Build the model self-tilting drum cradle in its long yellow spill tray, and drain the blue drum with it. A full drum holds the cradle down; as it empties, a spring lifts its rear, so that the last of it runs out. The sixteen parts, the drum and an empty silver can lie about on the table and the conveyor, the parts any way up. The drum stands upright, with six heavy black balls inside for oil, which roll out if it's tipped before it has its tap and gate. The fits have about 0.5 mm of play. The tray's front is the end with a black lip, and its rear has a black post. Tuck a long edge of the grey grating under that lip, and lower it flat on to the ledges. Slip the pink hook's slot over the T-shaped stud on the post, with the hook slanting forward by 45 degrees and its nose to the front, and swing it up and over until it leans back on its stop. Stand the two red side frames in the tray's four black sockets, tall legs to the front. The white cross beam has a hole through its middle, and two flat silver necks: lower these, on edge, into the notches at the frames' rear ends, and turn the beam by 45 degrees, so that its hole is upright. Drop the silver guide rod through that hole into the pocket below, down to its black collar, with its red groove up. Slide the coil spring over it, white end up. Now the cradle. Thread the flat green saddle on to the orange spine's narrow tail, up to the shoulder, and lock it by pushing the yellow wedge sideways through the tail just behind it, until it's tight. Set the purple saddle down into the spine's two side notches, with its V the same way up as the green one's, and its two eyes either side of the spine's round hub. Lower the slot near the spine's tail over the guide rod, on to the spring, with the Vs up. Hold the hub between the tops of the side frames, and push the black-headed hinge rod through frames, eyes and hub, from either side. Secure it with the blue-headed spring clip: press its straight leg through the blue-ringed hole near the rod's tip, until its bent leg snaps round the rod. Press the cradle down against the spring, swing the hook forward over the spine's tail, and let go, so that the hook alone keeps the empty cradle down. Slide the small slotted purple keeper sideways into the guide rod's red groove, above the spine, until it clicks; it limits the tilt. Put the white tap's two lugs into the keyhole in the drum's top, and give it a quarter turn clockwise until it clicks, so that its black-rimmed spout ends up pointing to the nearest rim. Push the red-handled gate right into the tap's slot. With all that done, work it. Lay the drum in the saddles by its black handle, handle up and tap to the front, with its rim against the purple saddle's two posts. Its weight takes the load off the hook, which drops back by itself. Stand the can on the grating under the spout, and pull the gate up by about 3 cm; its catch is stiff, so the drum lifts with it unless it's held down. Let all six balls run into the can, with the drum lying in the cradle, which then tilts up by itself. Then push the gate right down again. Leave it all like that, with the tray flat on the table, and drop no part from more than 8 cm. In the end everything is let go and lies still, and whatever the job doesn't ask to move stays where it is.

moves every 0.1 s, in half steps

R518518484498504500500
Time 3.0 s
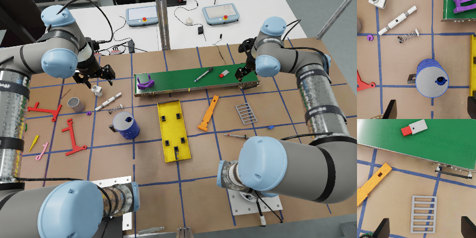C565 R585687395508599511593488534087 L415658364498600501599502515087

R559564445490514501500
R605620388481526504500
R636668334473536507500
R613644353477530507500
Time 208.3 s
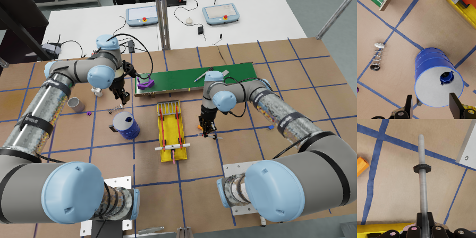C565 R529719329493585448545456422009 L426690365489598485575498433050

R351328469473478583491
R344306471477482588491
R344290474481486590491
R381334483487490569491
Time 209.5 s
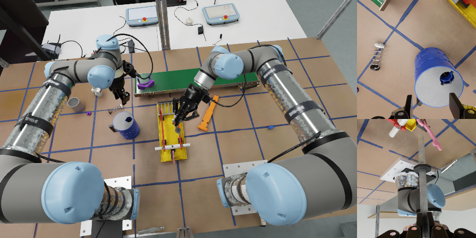C565 R493670325446553435573492432009 L426690365489598485575498433050

R494488499
R498494500
hold
hold
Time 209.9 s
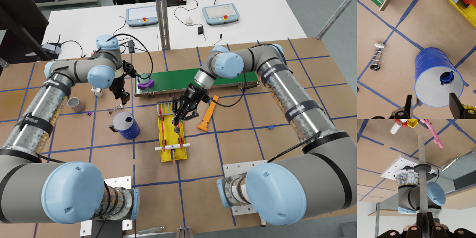C565 R493669325445552435574493433009 L426690365489598485575498433050

hold
hold
R492536499500498504491
R477612493497494512491
R463686475493490521491
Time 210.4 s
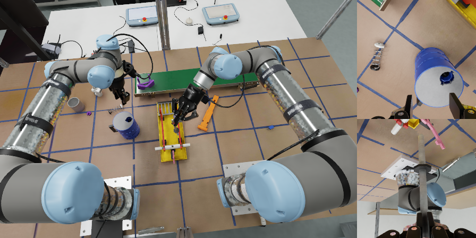C565 R492673325445551434574494433009 L426690365489598485575498433050

R462704463491488523491
R470664464494490519491
R482608469494494513491
R491560479497496508491
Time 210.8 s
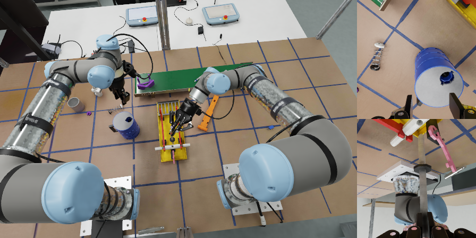C565 R488693321443544430577498436009 L426690365489598485575498433050

R496530487
R499514492
R499508496
R500504498
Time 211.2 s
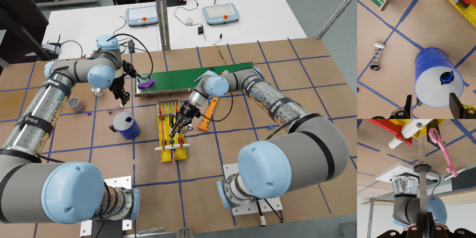C565 R488696320443543430578499437009 L426690365489598485575498433050

hold
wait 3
R500510500
R498522500
R498534500
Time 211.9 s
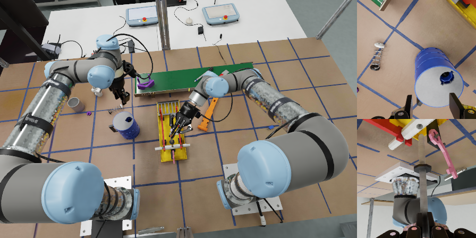C565 R488697320444543430578499437009 L426690365489598485575498433050

R498536498500500502491
R498530498
R498524498
R498522500
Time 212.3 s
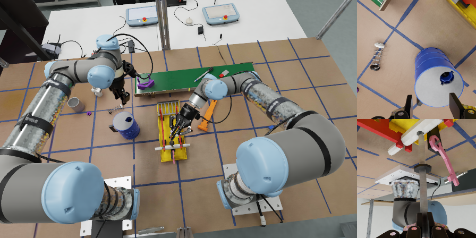C565 R487701320443543430578499437009 L426690365489598485575498433050

R498520500
R500526500
R500530500
R500524500
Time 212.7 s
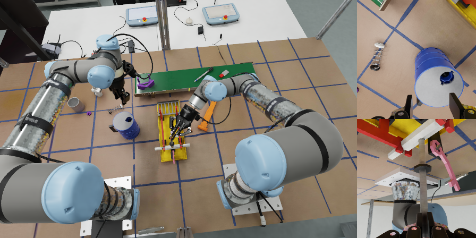C565 R487704320443543430578500437009 L426690365489598485575498433050

R500526500
R500526500
R500524500
R500524500
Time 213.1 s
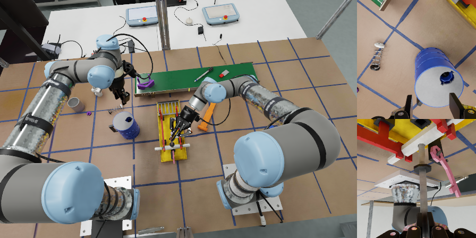C565 R487707320443543430578500437009 L426690365489598485575498433050

R500524500
R500524500
R500520500
R500520500
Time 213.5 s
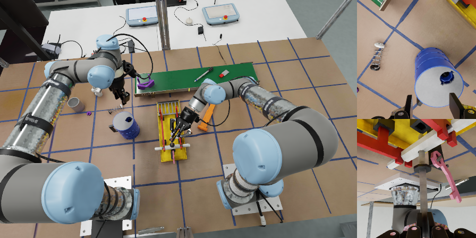C565 R487710320443543430578500437009 L426690365489598485575498433050

R500518500
R500516500
R500516500
R500512500
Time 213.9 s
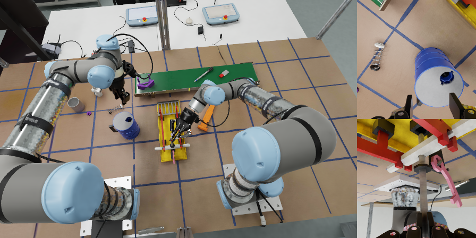C565 R487712320443543430578500437009 L426690365489598485575498433050

R500512500
R500512500
R500510500
R500510500
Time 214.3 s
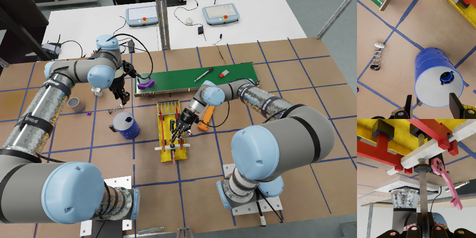C565 R487713320443543430578500437009 L426690365489598485575498433050

R500508500
R500508500
R500508500
R500508500
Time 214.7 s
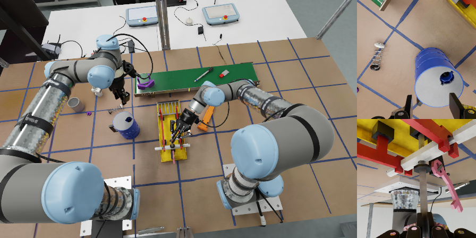C565 R487714320443543430578500437009 L426690365489598485575498433050

R500508500
R500508500
R500508500
R500508500
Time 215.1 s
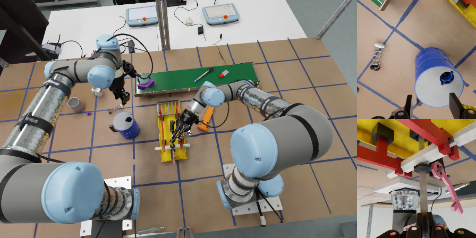C565 R487715320443543430578500437009 L426690365489598485575498433050

R500508500
R500508500
R500506500
R500504500
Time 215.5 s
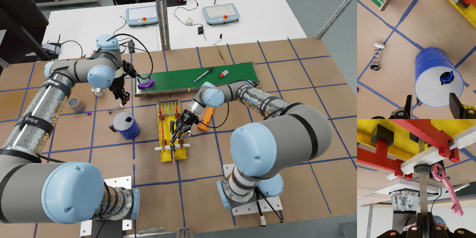C565 R487716320443543430578500437009 L426690365489598485575498433050

hold
hold
hold
R500502500500500500529
R500500500500500500529
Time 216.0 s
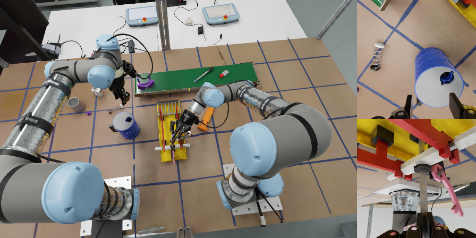C565 R487716320443543430578500437009 L426690365489598485575498433050

R500500500500500500529
R500500500500500500529
R500500500500500500518
hold
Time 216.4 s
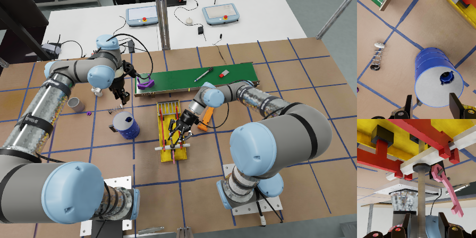C565 R487716320443542430578500437038 L426690365489598485575498433050

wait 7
R503496504
R507494509
R510492513
R512490518
R512490518
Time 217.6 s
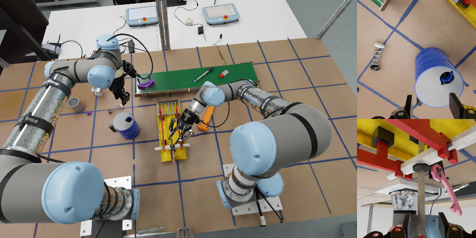C565 R488715321443542429578500437038 L426690365489598485575498433050

R512490516
R510490515
R510490513
R508492513
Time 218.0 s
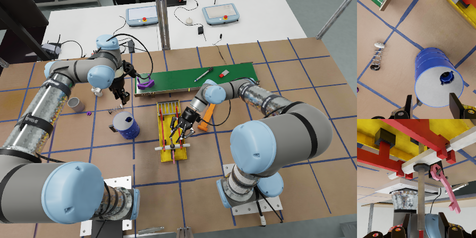C565 R490714322443542429578500437038 L426690365489598485575498433050

R509492511
R509494511
R507494509
R507494509
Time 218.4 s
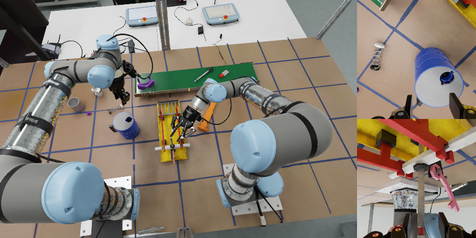C565 R491713324443542429578500437038 L426690365489598485575498433050

R505494507
R505494507
R505496507
R505496507
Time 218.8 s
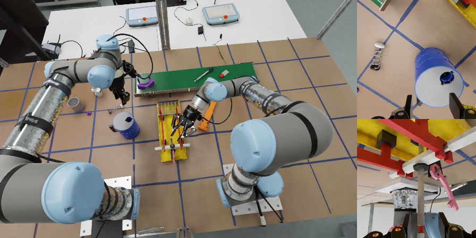C565 R491713324443542429578500437038 L426690365489598485575498433050

R505496509
R505494509
R505494509
R505494507
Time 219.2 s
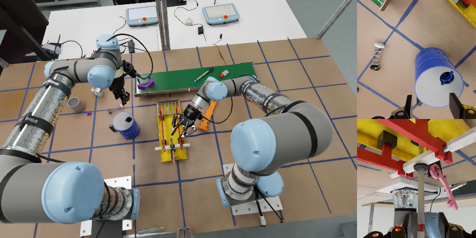C565 R492712325443542429578500437038 L426690365489598485575498433050

R505496507
R505496507
R503498504
R501498504
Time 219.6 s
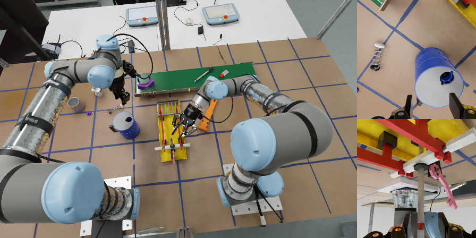C565 R492712326443542430578500437038 L426690365489598485575498433050

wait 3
L500502502500496500500
L499504506502490502500
L497508510501482504500
L496514514503474504500
L494518517505468507500
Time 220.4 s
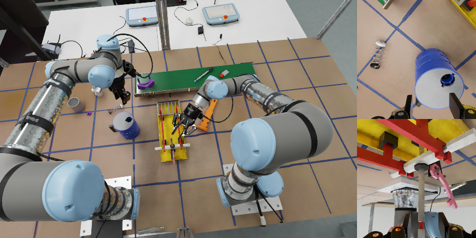C565 R492712326443542430578500437038 L426691366488598485579500438050

L492522519507460509500
L491526523509454509500
L489532525509448511500
L489536527509442511500
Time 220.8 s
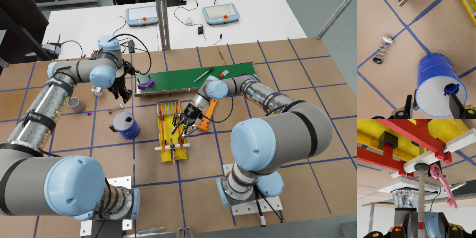C565 R492712326443542430578500437038 L425693368487598486589505454050

L486540529510436513500
L486544533510430513500
L486546533512424514500
L484550534514420514500
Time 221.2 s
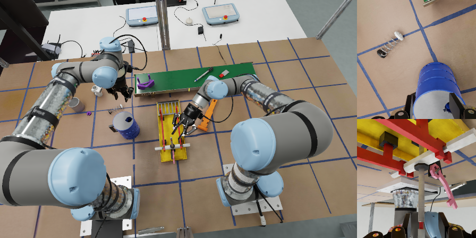C565 R492712326443542430578500437038 L423698372486598487598511481050

L483552536514418516500
L481554536514414516500
L481556536516412516500
L481558536516408516500
